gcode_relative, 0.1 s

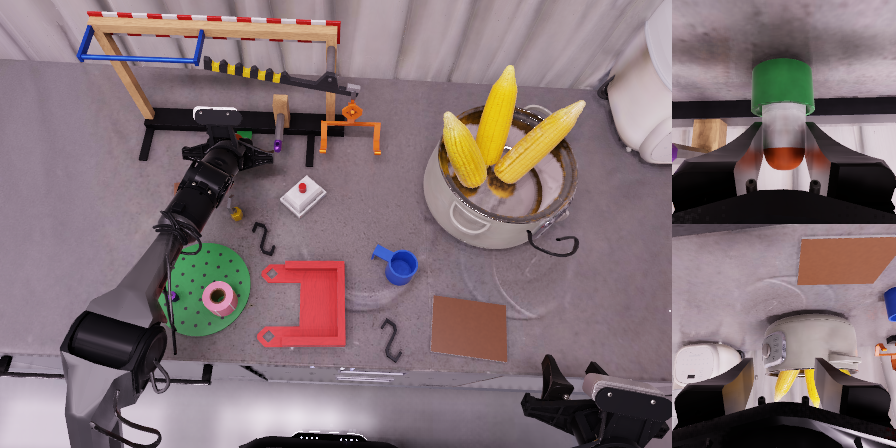R 203 -329 168, 80 -10 -59, 13 99 1, 54. L 620 194 56, 77 2 -64, 0 100 2, 30. Camera 139 0 772, 40 -1 -91, 3 -100 2

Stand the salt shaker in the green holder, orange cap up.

T1 G91 G1 X0.0 Y0.0 Z0.0 A0.0 B0.0 C0.0 S54.2
T2 G91 G1 X0.0 Y0.1 Z-0.4 A-0.1 B-0.2 C0.2 S0.0
